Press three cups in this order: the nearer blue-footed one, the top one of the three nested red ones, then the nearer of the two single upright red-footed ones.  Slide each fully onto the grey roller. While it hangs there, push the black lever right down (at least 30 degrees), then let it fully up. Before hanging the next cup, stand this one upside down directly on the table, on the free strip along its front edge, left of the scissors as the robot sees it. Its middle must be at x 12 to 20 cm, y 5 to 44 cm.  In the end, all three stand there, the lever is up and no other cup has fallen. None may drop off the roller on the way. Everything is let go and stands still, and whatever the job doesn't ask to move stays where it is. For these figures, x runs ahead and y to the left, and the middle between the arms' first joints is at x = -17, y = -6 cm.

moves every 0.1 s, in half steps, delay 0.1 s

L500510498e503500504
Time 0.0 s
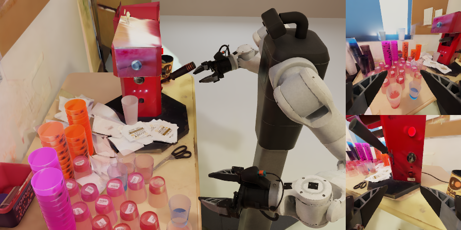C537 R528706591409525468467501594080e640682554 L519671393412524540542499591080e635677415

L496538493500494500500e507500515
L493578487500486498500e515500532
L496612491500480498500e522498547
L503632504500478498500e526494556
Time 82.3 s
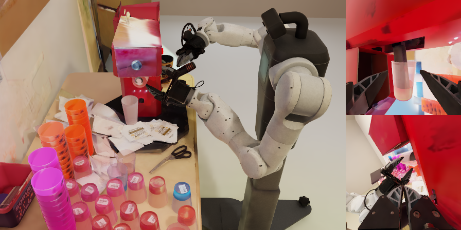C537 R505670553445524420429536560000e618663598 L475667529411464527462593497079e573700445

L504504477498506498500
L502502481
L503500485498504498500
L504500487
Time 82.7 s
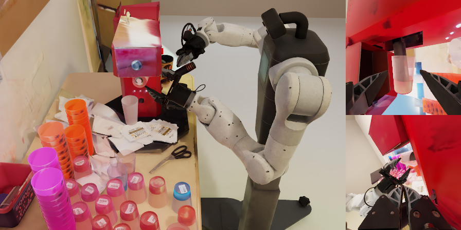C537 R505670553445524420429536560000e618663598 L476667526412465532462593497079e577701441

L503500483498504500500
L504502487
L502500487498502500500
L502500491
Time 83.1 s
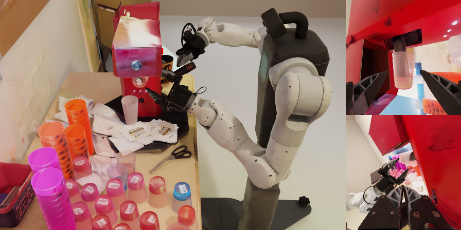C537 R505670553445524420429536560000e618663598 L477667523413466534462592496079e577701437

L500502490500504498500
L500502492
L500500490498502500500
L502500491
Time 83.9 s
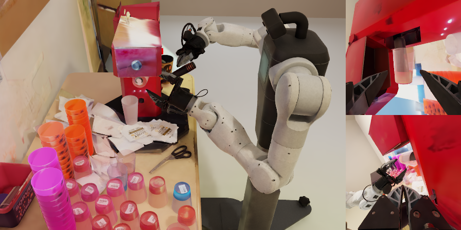C537 R505670553445524420429536560000e618663598 L478667520414467538462593495079e578700431

L502500491500504500500
L502500491
L500500492498502500500
L501500496537516480500
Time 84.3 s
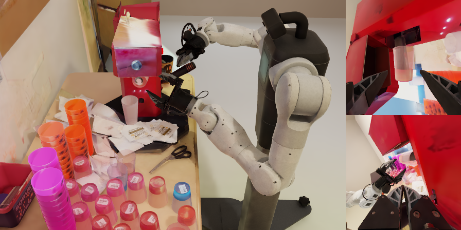C537 R505670553445524420429536560000e618663598 L478667518415467540462592496079e579700430

L499500496576530462500
L500498498587532458500
L497500495587530458500
L499500494589530458500
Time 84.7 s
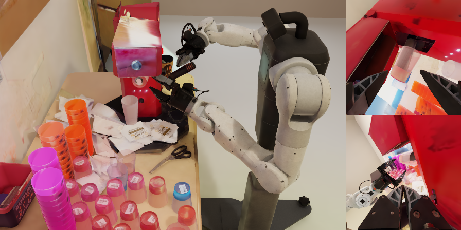C537 R505670553445524420429536560000e618663598 L478667519415468542492586550079e585701434

L499500494587530458500
L499500494587532458500
Re502500500 L499500496548518476500e515498513
Re502500500 L499500494509502494500e489500488
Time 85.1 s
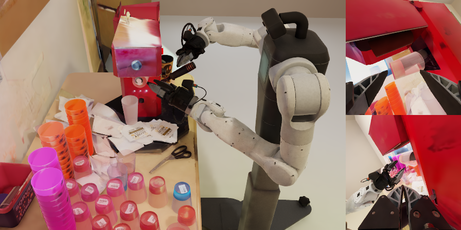C537 R505670553445524420429536560000e618663598 L478667518415467541528539588079e593701442

L500500500539514482500
Re502500500 L501498504539514482500e501500504
Re502500500 L500502500509502494500e487500488
L501500504537516482500
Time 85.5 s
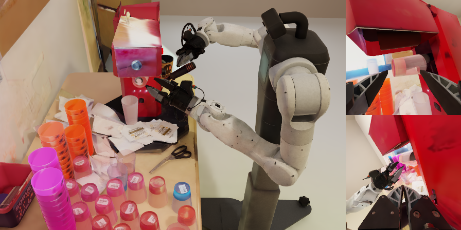C537 R505670553445524420429536560000e618663598 L478667517414467540536519591079e593701442

Re502500500 L501498504539516482500e500500502
L499498496549516478500
Re502500500 L502498502537516482500e502500500
L500498498548518476500
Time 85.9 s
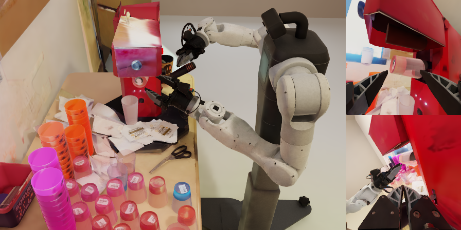C537 R505670553445524420429536560000e618663598 L478667518415467541548485587079e593701442

Re502500500 L500498500539514482500e500500500
L499498496549516478500
Re502500500 L501500504537516482500e498500498
Re502500500 L500498498511502496500e487502486
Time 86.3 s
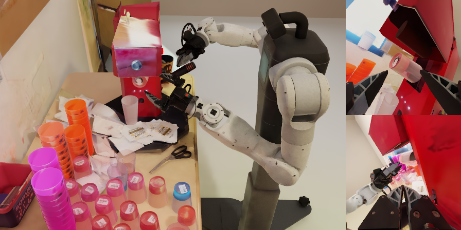C537 R505670553445524420429536560000e618663598 L478667518415468541552450569079e594701442

L500496502539516482500
Re502500500 L501498504537516482500e498500498
L499498496549516478500
Re502500500 L500500502539516482500e500500500
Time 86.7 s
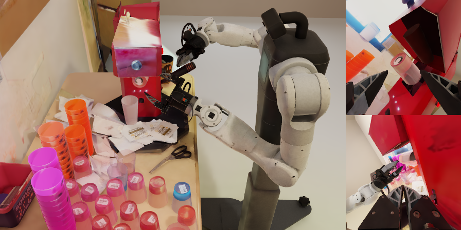C537 R505670553445524420429536560000e618663598 L478667518415467541551429549079e593701441

L500500498548516476500
Re502500500 L500500500537514482500e500500498
L500500498549518478500
L500500502539516482500
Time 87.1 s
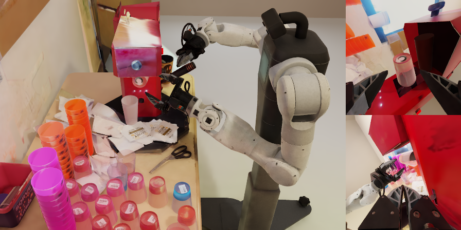C537 R505670553445524420429536560000e618663598 L478667517415467541542411515079e594701442

L500502500509502494500
hold
hold
hold
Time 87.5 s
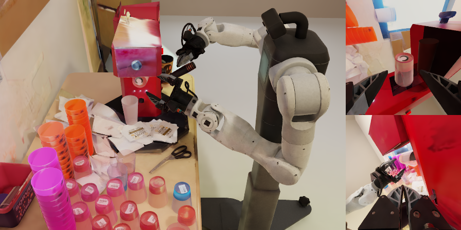C537 R505670553445524420429536560000e618664597 L478667517415467541538407505079e595701443

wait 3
R508510500501500504500
R515518501502500508500
R518524500500500508500
R518526500498500509500
R520528500497500507500
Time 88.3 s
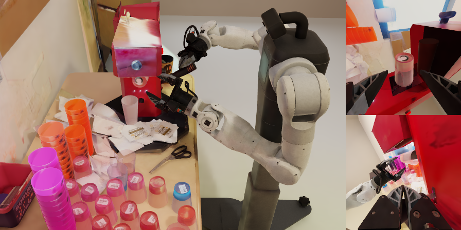C537 R507673553443521420426530560000e621665595 L478667517415467540537407505079e595701443

R516526501499500504500
R515528501499500506500
R515530501499500506500
R515532501499502506500
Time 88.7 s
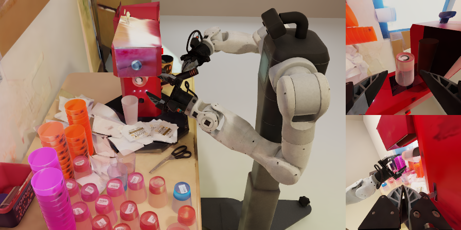C537 R510677553443517420424526560000e625667592 L478667517415467540537407505079e595701443

R515532501500502508500
R515534501497500507500
R515532501497500507500
R513530502499500506500
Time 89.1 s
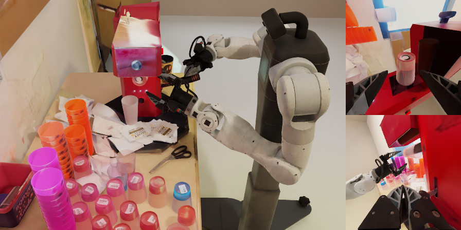C537 R513683553441513420423521560000e627669589 L478667518415467540537407505079e595701443

R512528500499500506500
R510530500499500506500
R508532500499500506500
R506532501500500508500
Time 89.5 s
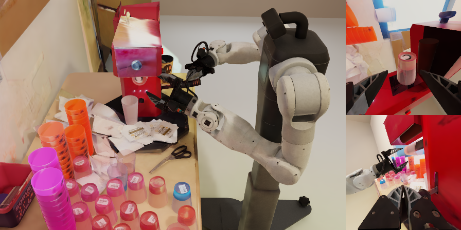C537 R515688553441509420422516560000e629671586 L478667518415467541537407505079e595701443

R504530501500500508500
R504530501499500506500
R506530501500500508500
R506532501500500508500
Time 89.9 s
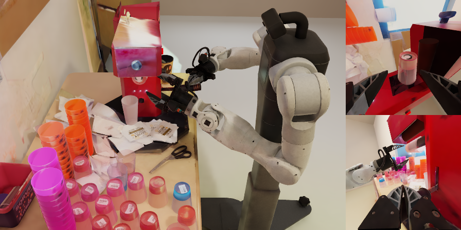C537 R516694554441505420420511560000e628673584 L478667518415467541537407505079e595701443

R504530499499500506500
R502528500499500506500
R502530500500500508500
R502528500500500508500
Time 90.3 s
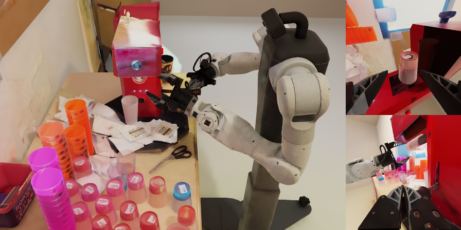C537 R517699554440501420420506560000e627676583 L478667518415467541537407505079e595701443

R500518500
R500510498
R497466496499500486500
R493426495501500473500
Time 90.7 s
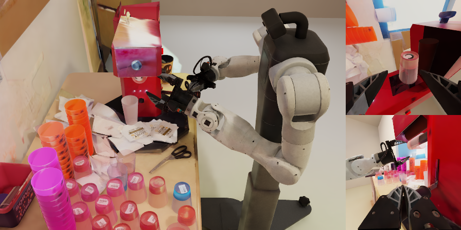C537 R516701554440501420420506560000e627677582 L478667518415467541537407505079e595701443

R484402493502498469500
R478402490503498465500
R467408490504498469500
R462416491502496471500
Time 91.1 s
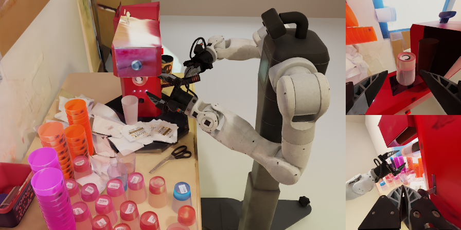C537 R512681554440515421425526561000e627668589 L478667518415467541537407505079e595701443

R466438493504496479500
R470454494505498487500
R495452515503498493540
R516438538500498502540
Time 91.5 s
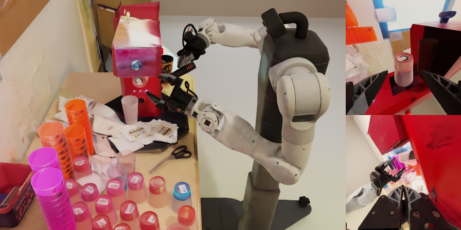C537 R506669554444525421429536561005e619663597 L478667518415467541537407505079e595701443

R520442547500500502540
R519450545500502498540
R515462536500502498535
R511470526500500500520
